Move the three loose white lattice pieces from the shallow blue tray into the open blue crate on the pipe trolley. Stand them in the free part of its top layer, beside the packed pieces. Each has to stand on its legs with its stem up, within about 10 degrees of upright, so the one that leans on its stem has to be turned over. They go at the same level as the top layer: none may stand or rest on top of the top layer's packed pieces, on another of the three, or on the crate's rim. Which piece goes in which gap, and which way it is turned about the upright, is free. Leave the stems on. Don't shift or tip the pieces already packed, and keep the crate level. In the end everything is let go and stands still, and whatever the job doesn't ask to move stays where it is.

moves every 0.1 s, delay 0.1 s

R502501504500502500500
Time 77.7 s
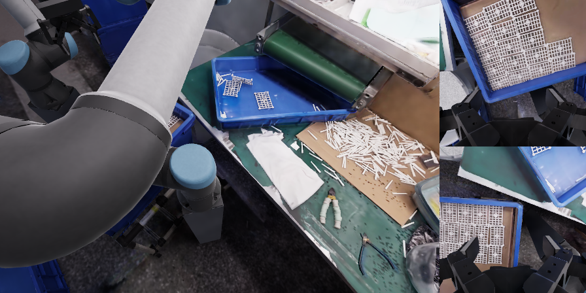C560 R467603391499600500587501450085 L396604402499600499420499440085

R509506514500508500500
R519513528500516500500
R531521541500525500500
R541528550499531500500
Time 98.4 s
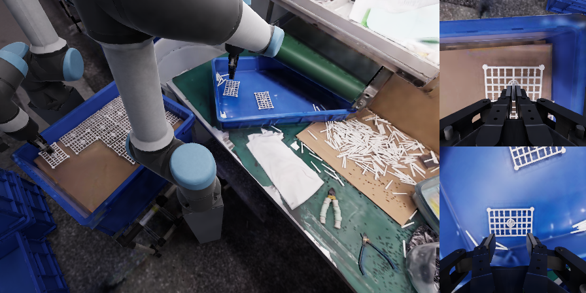C560 R516654431500600500483500401042 L350666345495600498421497561004

R501516501 L501511501
R500517500500500500495 L501511501
R500518500499500500495 L500510501
R500518500499500500493 L500507501
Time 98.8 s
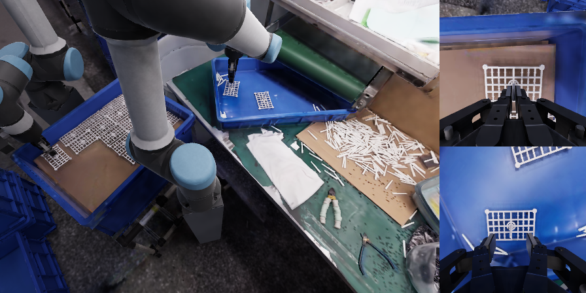C560 R516659431500600500483500401038 L350669345494600497420497560004

R501518500 L500505501
R501517500500500500484 L500503500500500500538
R501517500500500500487 L500502500500500500538
R501512500500500500482 L500500501500500500538
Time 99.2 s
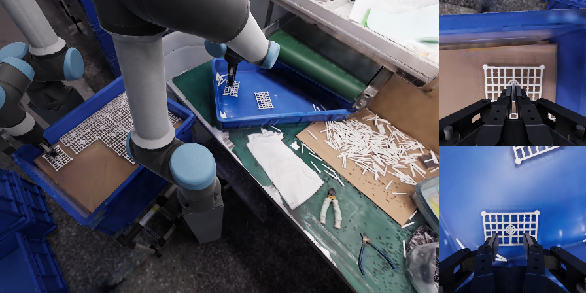C560 R516664431500600500483500401029 L350670345494600497420497560011

R501508500500500500495 L500499501500500500525
R501504500500500500478 L500495501500500500513
R501503500500500500483 L500492500
R501502500500500500483 L500489500
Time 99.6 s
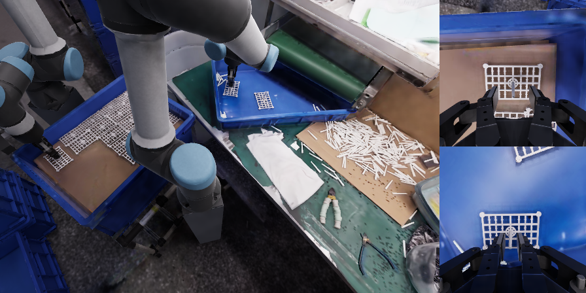C560 R516666431500600500483500401012 L350669345494600497420497560042

R501502500500500500493 L500488499
R501502500 L500488499
R501502500 L500488498
R501498500 L500488498
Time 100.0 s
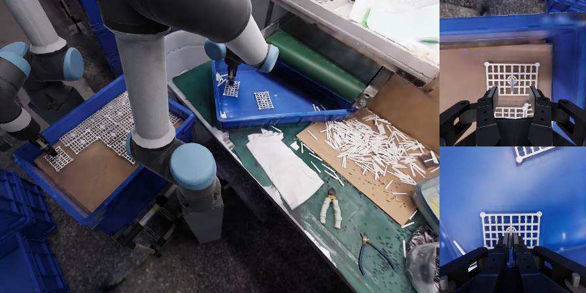C560 R516666432500600501484501401004 L350665346494600497420497560042

R501493500 L499488497
R501489500 L497489495
R501488501 L494490493
R502487501 L493492493
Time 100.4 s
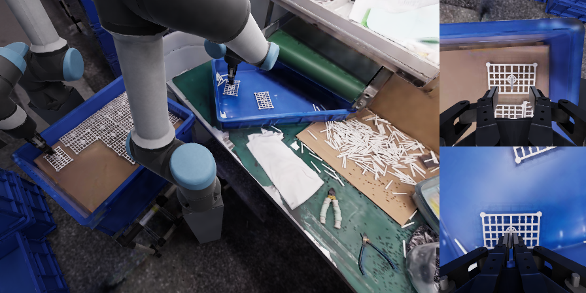C560 R516664431500600500484500401004 L350662345494600497420497560042

R502486501 L492492493
R502485501 L493493492
R502486501 L492492492
R502486502 L493493492
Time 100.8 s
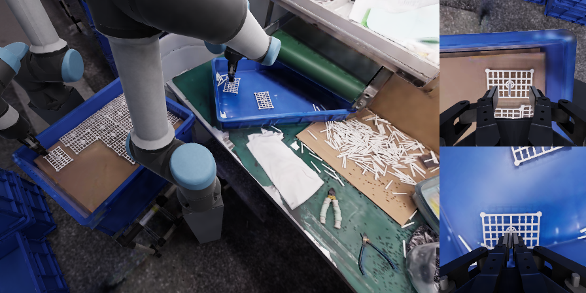C560 R516660431500600500484500401004 L347660343494600497420497560042

R502485502 L492493492
R502485502 L493493492
R502485501 L492493492
R501486501 L493493492
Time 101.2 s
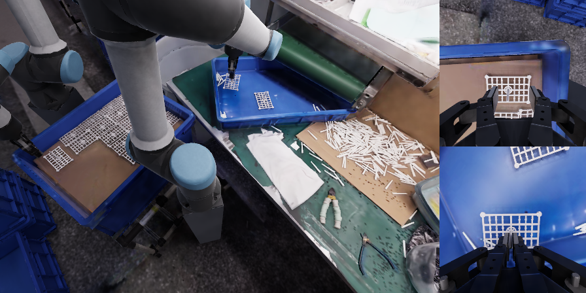C560 R516655431500600500484500401004 L344658341494600497420497560042

R502485501 L492493492
R502485502 L493492493
R502485502 L493492493
R502485502 L494491493
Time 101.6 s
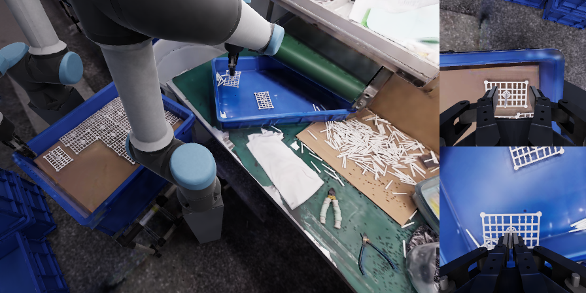C560 R516650431500600500484500401004 L341656338494600497420497560042

R501485501 L494490493
R501485501 L495489494
R501485501 L496489495
R502485502 L498488496
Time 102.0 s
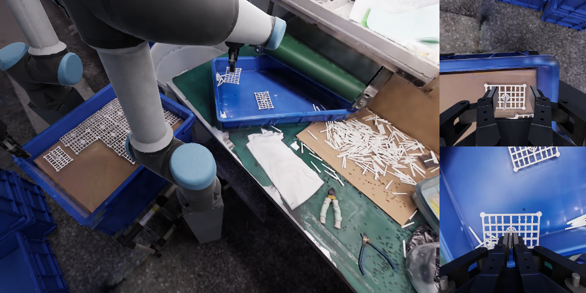C560 R516646431500600500484500401004 L339653337494600497420497560042

R502485502 L499487497
R501485501 L500486498
R501485501 L500487498
R501490501 L501491498
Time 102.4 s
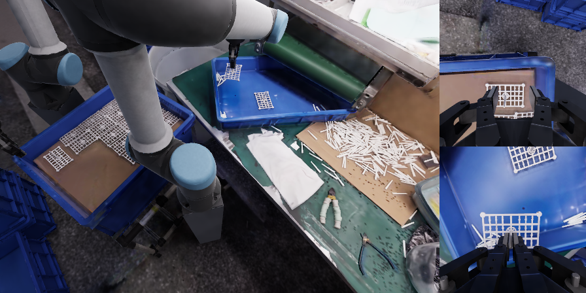C560 R516641431500600500484500401004 L338648336494600497420497560042

R502494502 L501495498
R501498501 L500498498
R501498501 L500498498
R501498501 L500498499
R501498501 L501498499
hold
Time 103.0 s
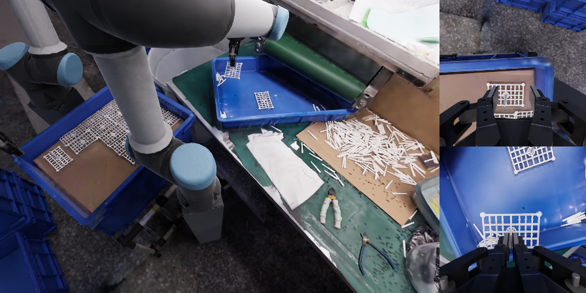C560 R516640431500600500484500401004 L338647336494600497420497560042

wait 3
R496500501500499500496
R483502501500493500496
R464504502500485500496
R443507501500476500496
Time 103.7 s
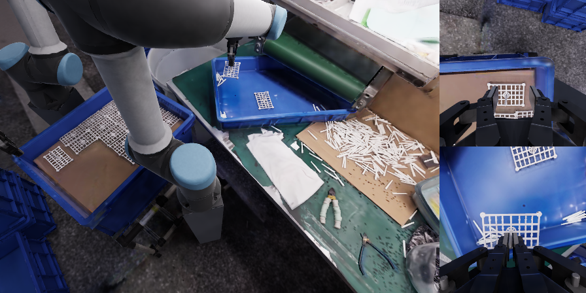C560 R513640432500600500488500401004 L339647336494600497420497560042

R425509497500470501496
R410511491500463501496
R399513482500458501496
R392514471500453500496
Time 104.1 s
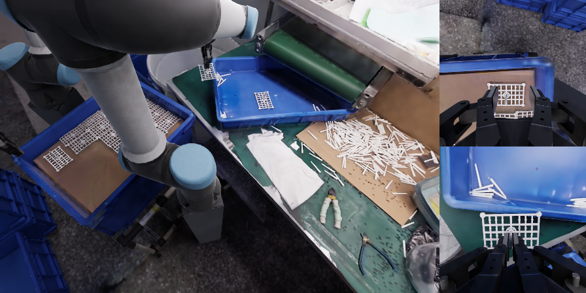C560 R480644430499600500535501406004 L339647336494600497420497560042

R388515458500449501496
R389516446500446501496
R394517434500445501496
R401517423500444501496
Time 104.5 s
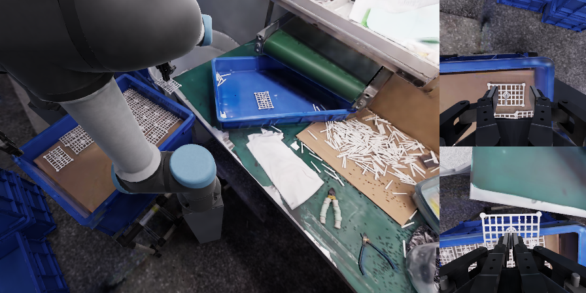C560 R439649412498600499586501448004 L339647336494600497420497560042

R411516414500444502496
R423516408500445502496
R436516405500447501496
R450515406500450501496
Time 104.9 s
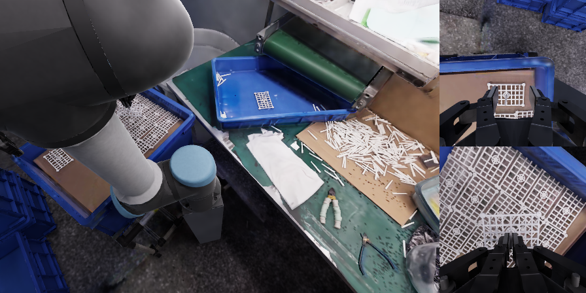C560 R409655380497600498599503516004 L339647336494600497420497560042

R462514411500454501496
R474512418500458501496
R483511429500464501496
R490509441500471501496
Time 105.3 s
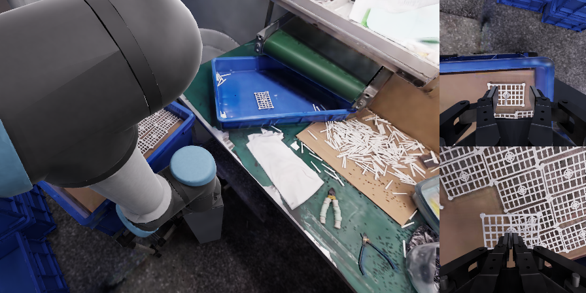C560 R398659350497600496576504565004 L339647336494600497420497560042

R495507456500479501496
R498504473500487500496
R500502488500494500496
R500501496
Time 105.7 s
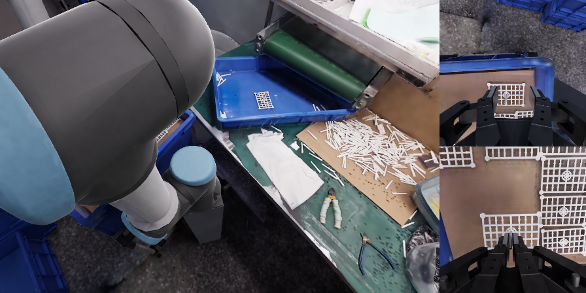C560 R396661338497600496562505579004 L339647336494600497420497560042

hold
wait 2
R501507499
R502513499500500501496
R503517499
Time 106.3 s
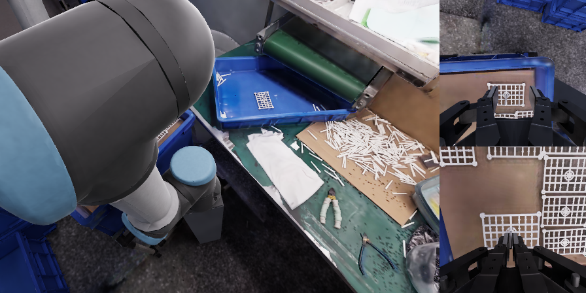C560 R396662338497600496561505579004 L339647336494600497420497560042

R503516500499501501496
R502516500
R501516500
R501514500
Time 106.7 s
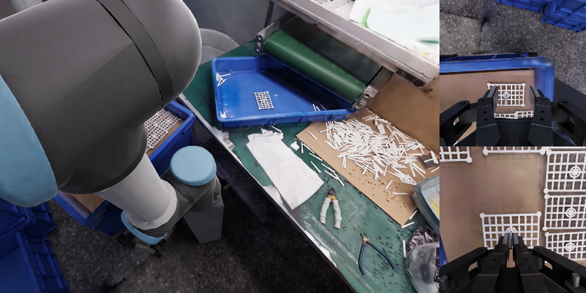C560 R397667338496600495562506578004 L339647336494600497420497560042

R501512500
R501508500
R501507499
R501504499500501500538
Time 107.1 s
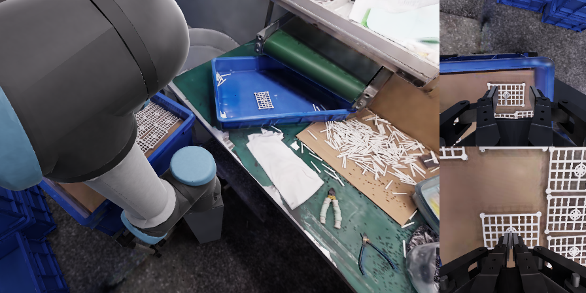C560 R397671338496600495562506578004 L339647336494600497420497560042

R501503499500501500538
R501500500500500500538
R501499500500500499526
R501493500500500499515
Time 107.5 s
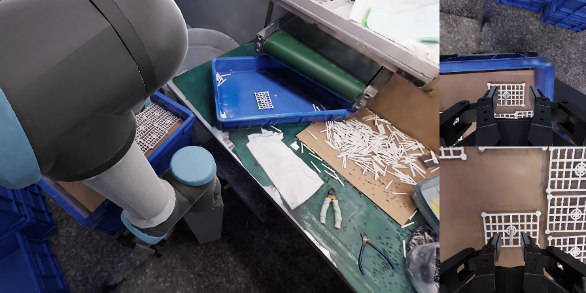C560 R397671338495600496562506578034 L339647336494600497420497560042

R501488500
R500484500
R500484500
R500483501
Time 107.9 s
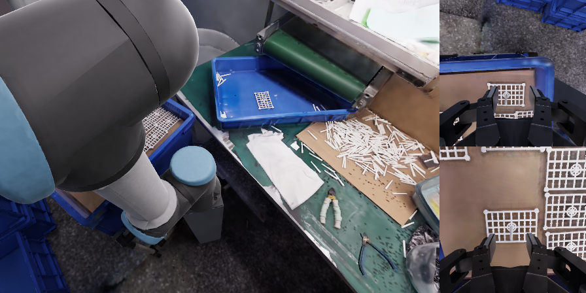C560 R397667338496600496562506578042 L339647336494600497420497560042

R500483501
R499483501
R499488501
R500494501
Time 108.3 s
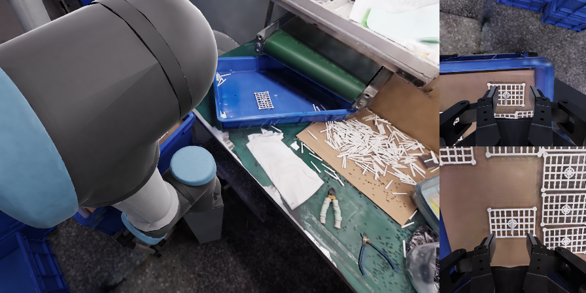C560 R397661338496600496562506578042 L339647336494600497420497560042

hold
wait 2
R501500503
R502499511500504500500
R503498524500509500500
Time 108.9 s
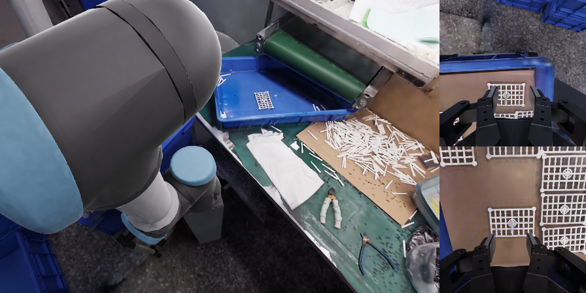C560 R397660339496600496563506577042 L339647336494600497420497560042

R506497538500515500500
R511497550500519500500
R518497560500523499500
R525496568500526499500
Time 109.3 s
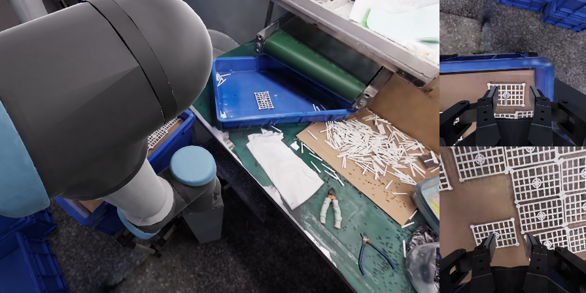C560 R400659353495600497576506564042 L339647336494600497420497560042

R533496575499530499500
R543496580499533499500
R555496582499535499500
R567495581500536498500
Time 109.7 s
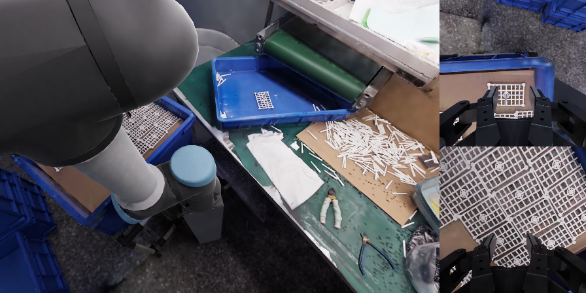C560 R416657384495600499597505526042 L339647336494600497420497560042

R578495579500538498500
R589495574499540498500
R599495566499540499500
R607495556499540499500
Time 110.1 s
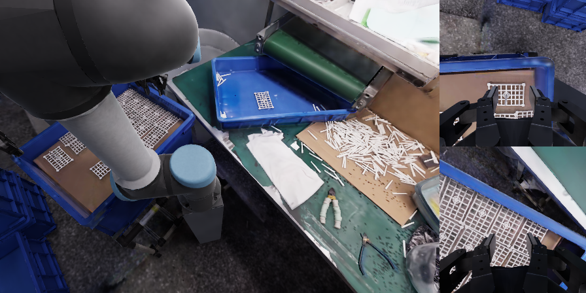C560 R442655408497600500598503483042 L339647336494600497420497560042

R613496545499540499500
R616497533499540499500
R617497521499538500500
R614497509499536500500
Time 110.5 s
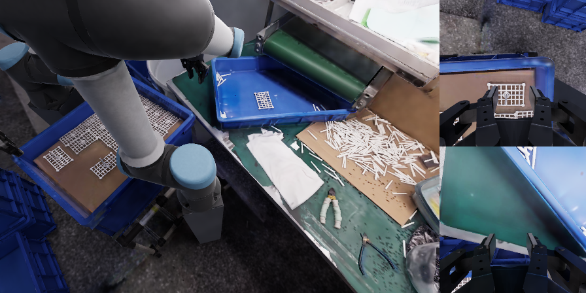C560 R484653424498600501578502437042 L339647336494600497420497560042

R610497499499534500500
R602497491499532499500
R593498484499529499500
R582499480499526500500
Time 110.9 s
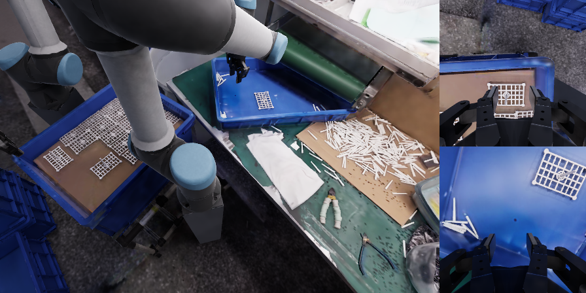C560 R523651423499600501544501410042 L339647336494600497420497560042

R569500479499522500500
R555500480499518500500
R540500484499513500500
R525501489499508500500
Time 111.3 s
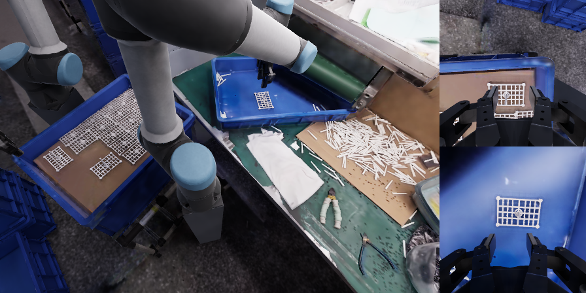C560 R549650415500600500517500401042 L339647336494600497420497560042

R511501495500503500500
R503502498
hold
hold
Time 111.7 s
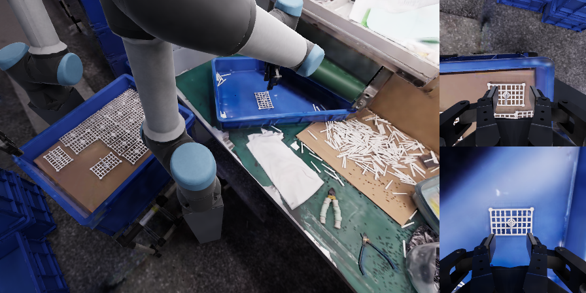C560 R551650414500600500515500401042 L339647336494600497420497560042

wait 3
R500507500
R500513500
R499517500
R499517500
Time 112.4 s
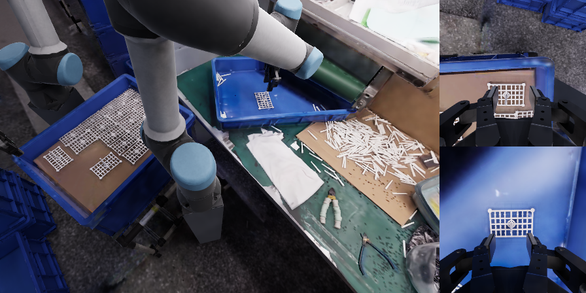C560 R551653414500600500514500401042 L339647336494600497420497560042

R499514499
R499514500499500501493
R499515500499500501493
R499517500500500500494
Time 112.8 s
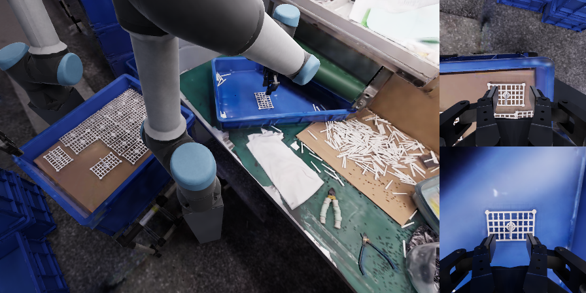C560 R551658414500600500514500401039 L339647336494600497420497560042

R499517500
R499514500
R499513500499500501487
R499513500499500501487
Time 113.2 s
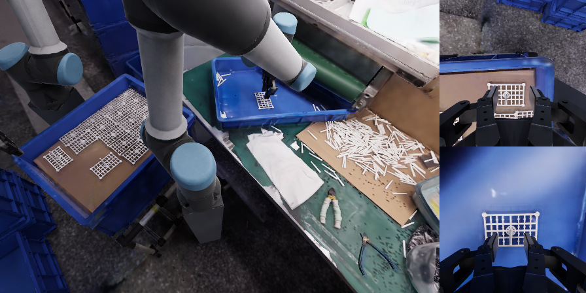C560 R551664414500600500514500401035 L339647336494600497420497560042

R499511500500500500482
R499506500500500500494
R499502500500500500478
R499501500500500500483
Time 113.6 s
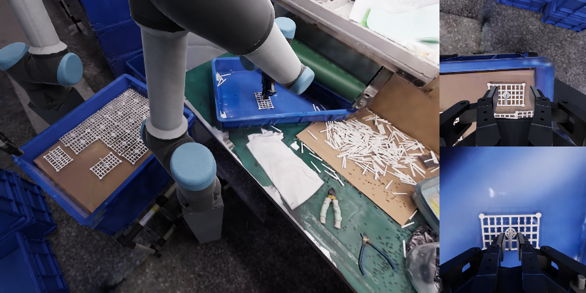C560 R551666413500600500514500401016 L339647336494600497420497560042

R500501500500500500484
hold
R499500500
hold
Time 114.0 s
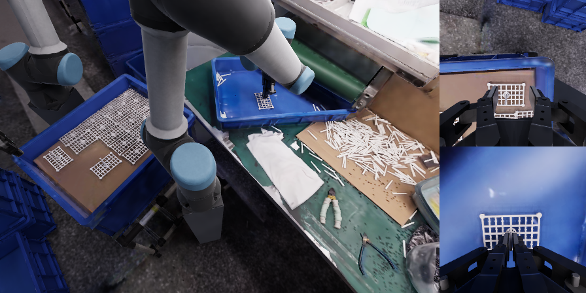C560 R551666414500600500514500401004 L339647336494600497420497560042

R499494500
R499488500
R500483500
R500482501
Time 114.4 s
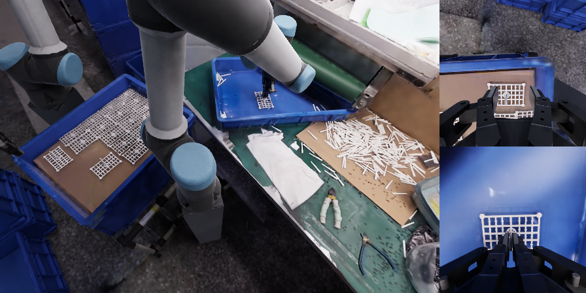C560 R551664413499600500514500401004 L339647336494600497420497560042

R500482501
R501481501
R501481501
R501480502
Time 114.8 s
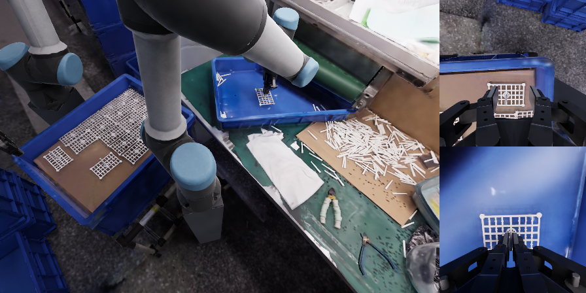C560 R551659413499600499514499401004 L339647336494600497420497560042

R501481501
R501480501
R500480501
R501480502
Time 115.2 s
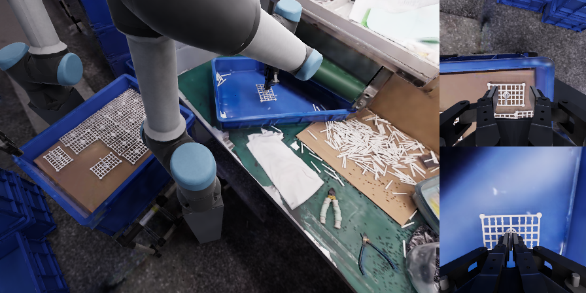C560 R551653413499600499514499401004 L339647336494600497420497560042

R501480502
R501480501
R500480501
R500480501
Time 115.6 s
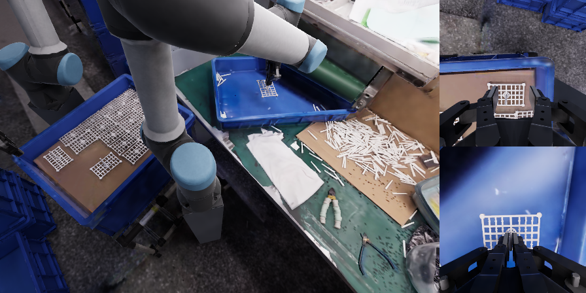C560 R551647413499600499514499401004 L339647336494600497420497560042

R500480501
R500480501
R500481501
R501480501
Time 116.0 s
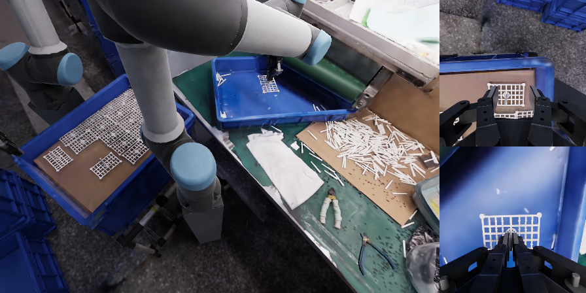C560 R551640413499600499514499401004 L339647336494600497420497560042

R501480501
R500486501
R500493501
R500497501
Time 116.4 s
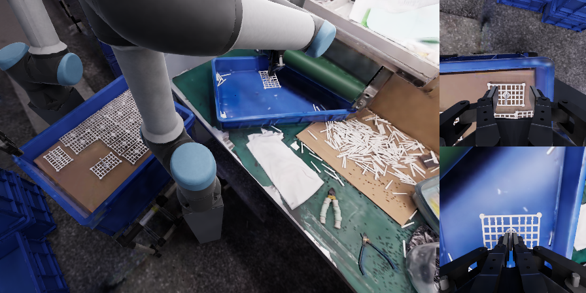C560 R551636413499600499514499401004 L339647336494600497420497560042

R500497501
R500497501
R500497501
R500497501
R500498501
hold
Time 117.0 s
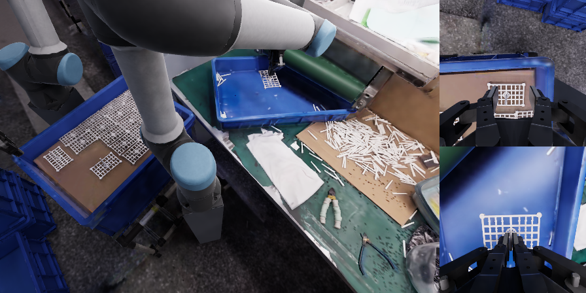C560 R551635413500600500514500401004 L339647336494600497420497560042

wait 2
R497500502500499500496
R488502507500496500496
R475504514500491500496
R460506520500486500496
R446508525500481500496
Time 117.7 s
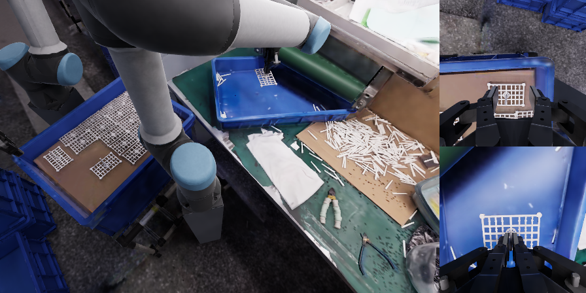C560 R543636418500600500523500403004 L339647336494600497420497560042

R432511527500477501496
R419513526500473501496
R407515523500470501496
R397516517500468501496
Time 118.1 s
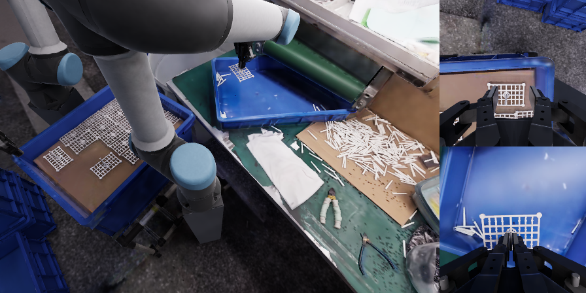C560 R520638427499600500549501413004 L339647336494600497420497560042

R388516509500465501496
R382517499500463501496
R378518488500461501496
R378519475500461501496
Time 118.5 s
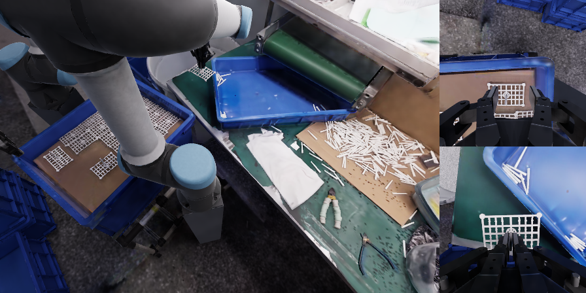C560 R479643430499600501582502443004 L339647336494600497420497560042

R380519462500460501496
R384518451500460501496
R390518440499460501496
R399517431499461501496
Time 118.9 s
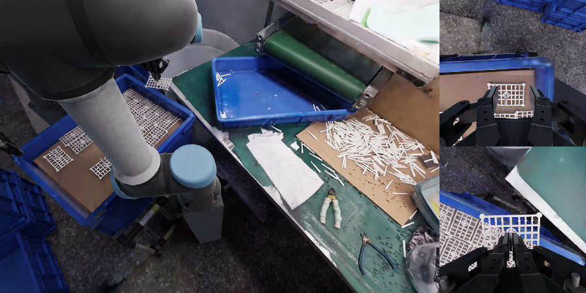C560 R435649417497600501600503491004 L339647336494600497420497560042

R409517424499462501496
R421516420500464501496
R432516418500466500496
R444515419499468500496
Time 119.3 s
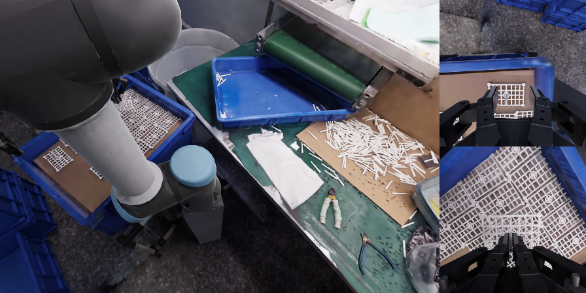C560 R401653390496600499593504538004 L339647336494600497420497560042

R455513423499471500496
R466512429499475500496
R475510438500479500496
R482509449499482500496
